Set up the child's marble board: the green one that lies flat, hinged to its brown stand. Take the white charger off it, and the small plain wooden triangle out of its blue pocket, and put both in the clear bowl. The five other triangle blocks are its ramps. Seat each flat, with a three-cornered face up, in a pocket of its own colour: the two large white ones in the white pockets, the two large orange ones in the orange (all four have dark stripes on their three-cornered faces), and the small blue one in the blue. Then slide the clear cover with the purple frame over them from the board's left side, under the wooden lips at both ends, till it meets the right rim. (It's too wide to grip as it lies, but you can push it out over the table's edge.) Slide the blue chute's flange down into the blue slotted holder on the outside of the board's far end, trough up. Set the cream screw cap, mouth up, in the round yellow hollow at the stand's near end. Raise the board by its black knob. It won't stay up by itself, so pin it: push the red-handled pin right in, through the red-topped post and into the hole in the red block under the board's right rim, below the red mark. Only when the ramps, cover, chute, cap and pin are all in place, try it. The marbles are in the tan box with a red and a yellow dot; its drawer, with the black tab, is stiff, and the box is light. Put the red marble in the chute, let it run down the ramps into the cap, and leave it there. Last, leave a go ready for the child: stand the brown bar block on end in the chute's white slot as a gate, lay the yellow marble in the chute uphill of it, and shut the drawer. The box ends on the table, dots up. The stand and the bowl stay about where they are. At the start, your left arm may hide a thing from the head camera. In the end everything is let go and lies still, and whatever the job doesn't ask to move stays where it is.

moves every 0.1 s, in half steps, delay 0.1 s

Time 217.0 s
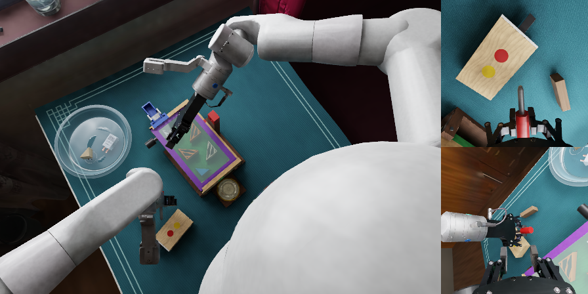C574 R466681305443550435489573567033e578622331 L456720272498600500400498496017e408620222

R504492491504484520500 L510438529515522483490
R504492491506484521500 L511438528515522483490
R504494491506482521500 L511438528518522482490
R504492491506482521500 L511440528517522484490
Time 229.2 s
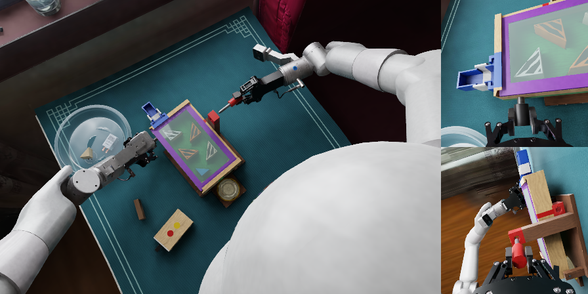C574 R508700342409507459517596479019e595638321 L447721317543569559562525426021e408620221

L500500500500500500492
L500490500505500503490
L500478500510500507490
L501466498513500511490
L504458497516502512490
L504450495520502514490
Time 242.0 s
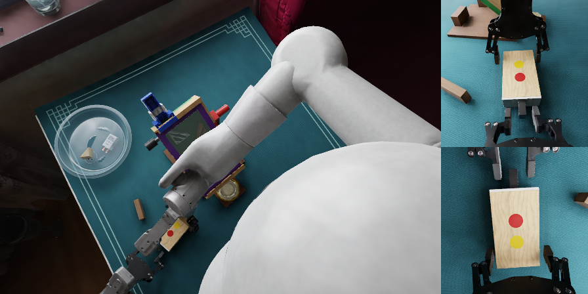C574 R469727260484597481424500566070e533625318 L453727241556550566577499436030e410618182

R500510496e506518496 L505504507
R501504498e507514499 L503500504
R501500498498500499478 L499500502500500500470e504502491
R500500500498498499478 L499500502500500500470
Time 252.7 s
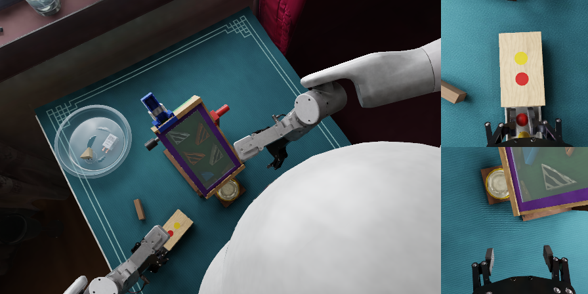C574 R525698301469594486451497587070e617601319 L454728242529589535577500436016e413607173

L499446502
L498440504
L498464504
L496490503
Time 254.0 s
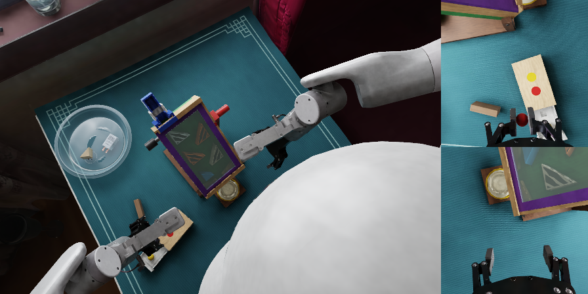C574 R525698301469594486451497587070e617601319 L455708256521594526553511416016e412607176

L508458562504532520490
L509458560502532519490
L508460562502530519490
L505460563504530520490
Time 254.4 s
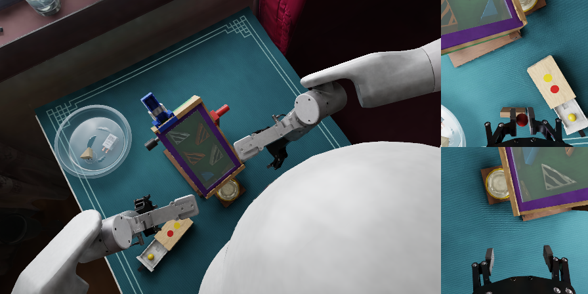C574 R525698301469594486451497587070e617601319 L456700267513597522530517406016e407611189

L506460561502532519490
L505462558502532519490
L505462558502532519490
L505462558501530521490
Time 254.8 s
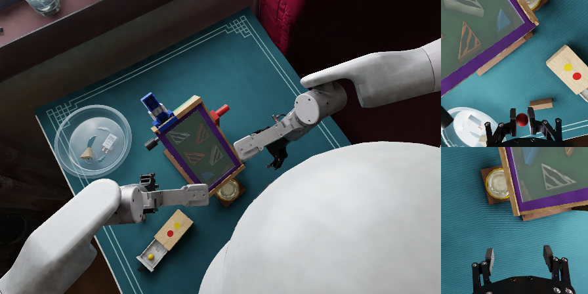C574 R525698301469594486451497587070e617601319 L457692279504598521505521402016e405611206

L504462560501530521490
L505462558502532519490
L503462557502532519490e514440576
L503462557501530521490e520430577
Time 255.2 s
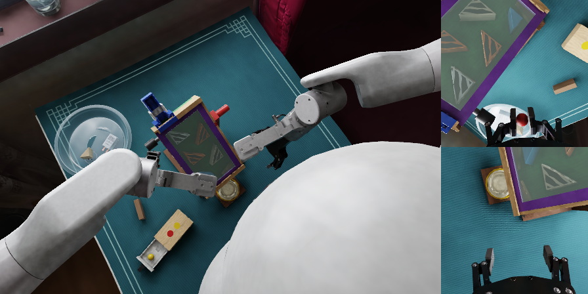C574 R525698301469594486451497587070e617601319 L459684290496598521480520404016e407605222

L500460560502530523490
L503462557501530521490
L503462557501530521490
L503462557501530521490e539428552
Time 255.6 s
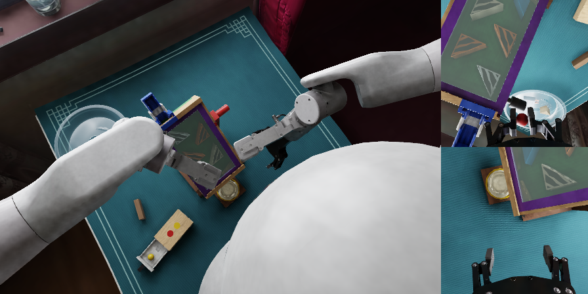C574 R525698301469594486451497587070e617601319 L460677302486596524456516412016e412593235

L503462557501530521490e545420549
L498458559502530523490
L501460556501530521490
L500470554500528518490e545448531
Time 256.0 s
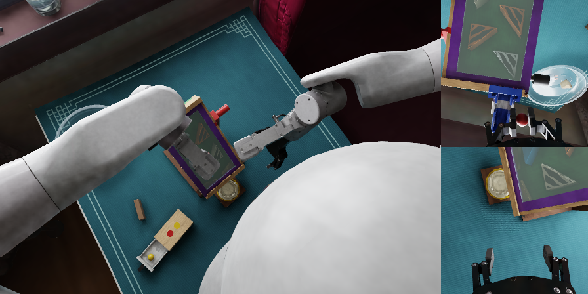C574 R525698301469594486451497587070e617601319 L461669314479593528435508424016e420581245

L499480548499522515490e545446526
L494484539501518516490
L497494521501508507490
L496508509
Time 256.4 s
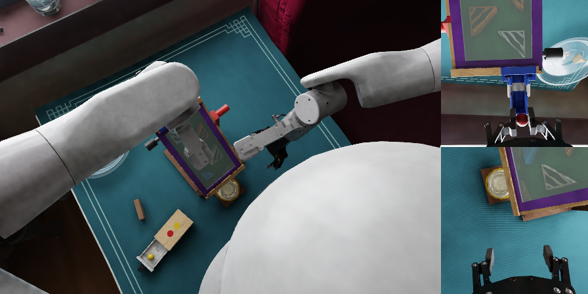C574 R525698301469594486451497587070e617601319 L461665322474591532424501435016e427574250

L494518508500502500490e521478508
L495522506e524474510
L488512507
L493514505
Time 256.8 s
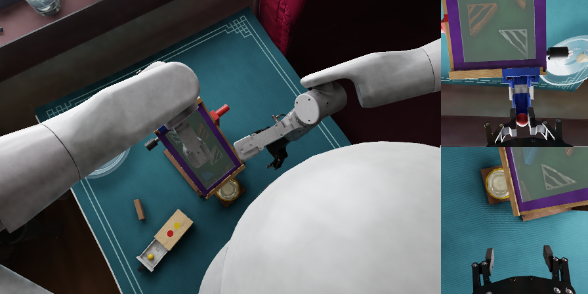C574 R525698301469594486451497587070e617601319 L460667324474591533423501436016e430571251

L495514506
L496516505e511496510
L496514503e513492509
L495506502
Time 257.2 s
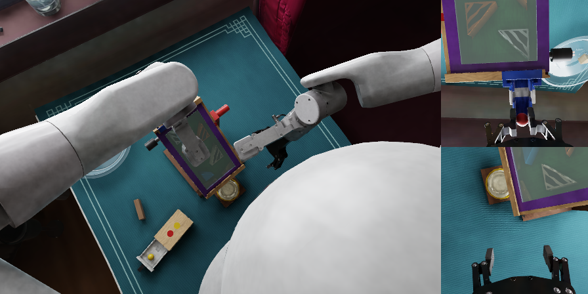C574 R525698301469594486451497587070e617601319 L459670325474591533423501436016e431571252

L497502501
hold
hold
L497500501499500502514
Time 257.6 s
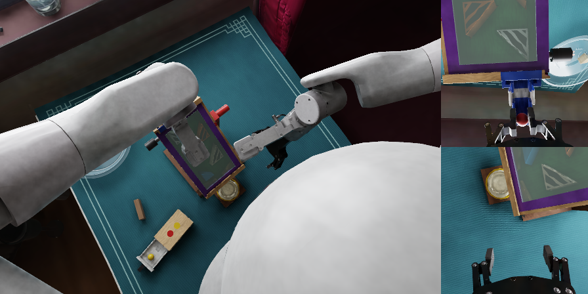C574 R525698301469594486451497587070e617601319 L459671325474591533423501436016e431571252

L497500501499500502514
L498500499500500500510
hold
hold
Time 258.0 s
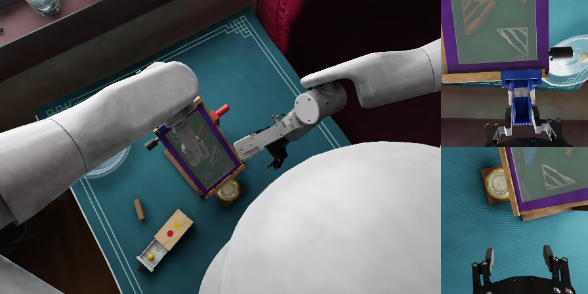C574 R525698301469594486451497587070e617601319 L459670326474591533423501436029e432570253

hold
hold
hold
hold
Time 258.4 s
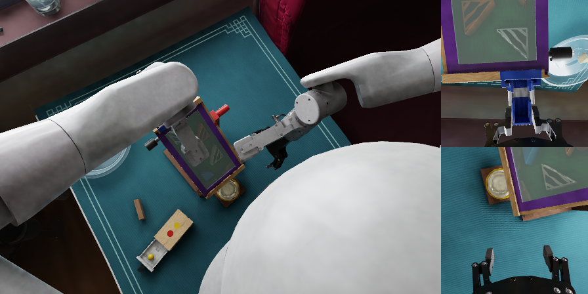C574 R525698301469594486451497587070e617601319 L459671325474591533423501436029e431570252

L504486495
L509472491
L511460481501494494500
L512456470502488487500
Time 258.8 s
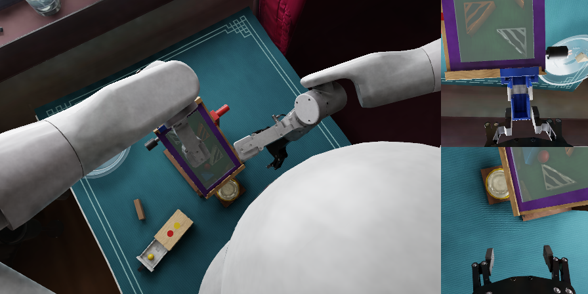C574 R525698301469594486451497587070e617601319 L460667324474591532424501435029e431569250

L503478470506482478500
L496504471506478474500e462506455
L492520467505474471500e459516456
L490520466504474473500
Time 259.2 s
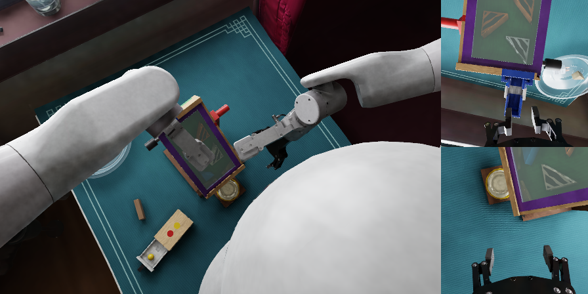C574 R525698301469594486451497587070e617601319 L460665317486593533437517424029e423569241

L491524464502474472500
L493526465503474470500
L493530465503474470500
L493530465503476470500
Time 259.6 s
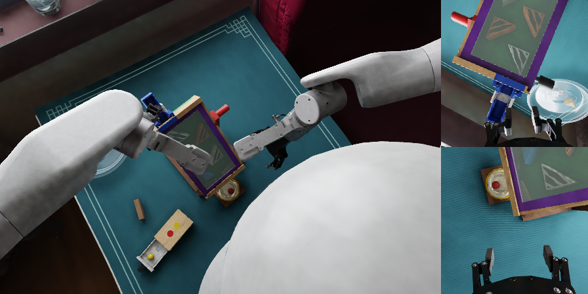C574 R525698301469594486451497587070e617601319 L459668311498594535455530416029e415574231

L493530465503476470500
L493530465502474472500
L493532465502474472500
L493534465503474470500
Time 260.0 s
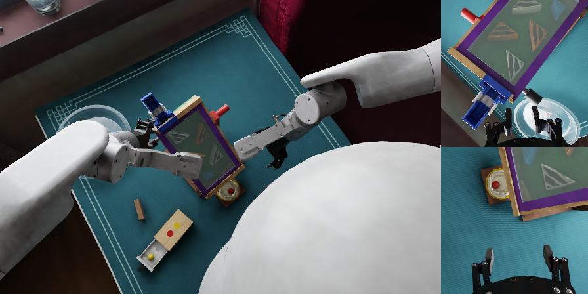C574 R525698301469594486451497587070e617601319 L457674305511591539478540411029e409583219

L492534463503474470500
L492534463502474472500
L493534463502472472500
L493534463502472472500
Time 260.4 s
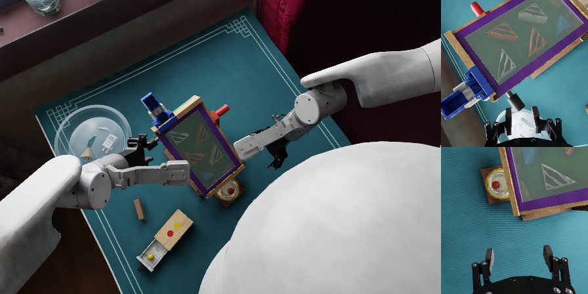C574 R525698301469594486451497587070e617601319 L455680299521586546504546411029e406592205

L493534463503472475500
L493534463503470475500
L493534463501468476500
L493536463502468479500
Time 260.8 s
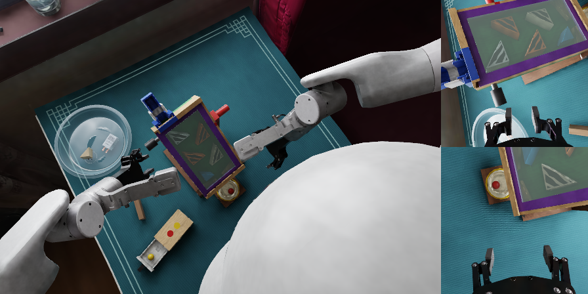C574 R525698301469594486451497587070e617601319 L453685293526580554532546417029e406599191

L493534463502468479500e516530445
L494536462502468479500e517526448
L493534465503466481500
L495534464500466482500
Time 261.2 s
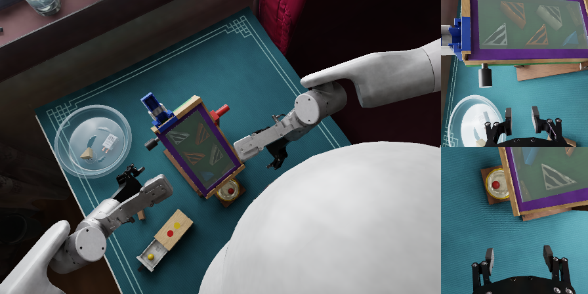C574 R525698301469594486451497587070e617601319 L451692286523575563557542429029e409603181

L496536462500466482500
L495534464500466482500
L496536462499466484500
L495534464498466486500
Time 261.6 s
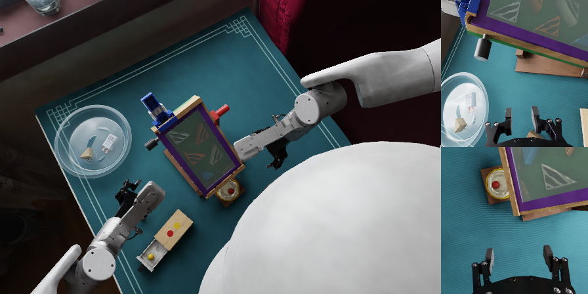C574 R525698301469594486451497587070e617601319 L449698280514571569578535448029e411605176

L498536463497466483500
L497536465499466484500
L495538464498468486500
L495540464498468486500
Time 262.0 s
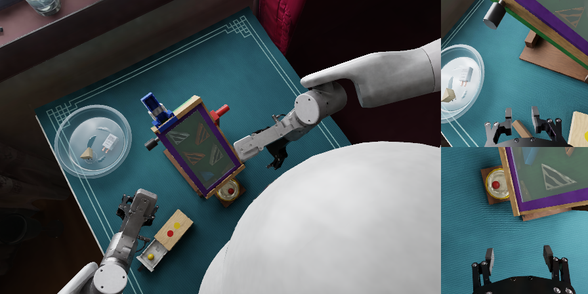C574 R525698301469594486451497587070e617601319 L447704274503569572592526471029e411606176

L495540464500466487500e498524508
L496542462499466484500e498528508
L497544461497466483500
L494542466498466486500
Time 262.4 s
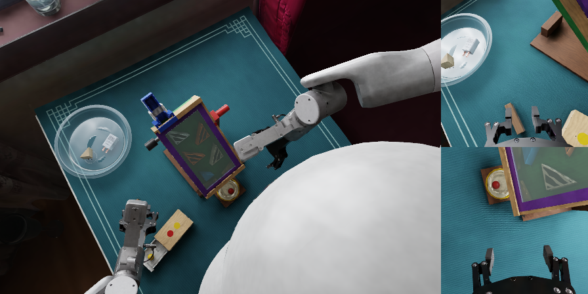C574 R525698301469594486451497587070e617601319 L444711268492569572599515497029e411610179

L498540468500470487500
L501536471499476488500
L501532476498480490500
L503518486500490496500
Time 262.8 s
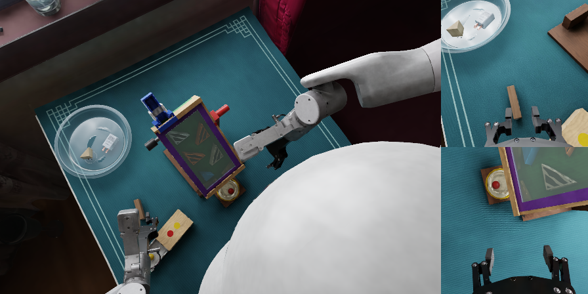C574 R525698301469594486451497587070e617601319 L443718262482570569598506520029e410616183

L502516487500492496500e504514495
L499516488500488496500e504516495
L497516488498488495500
L501514489498490495500
